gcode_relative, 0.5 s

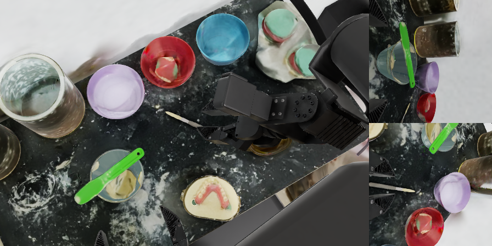R 299 -95 94, 45 40 -80, 71 -70 5, 30. L 229 110 67, 95 -13 -28, -14 -99 0, 108. Camera 163 35 771, 22 -13 -97, -50 -86 0

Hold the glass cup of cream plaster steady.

M2
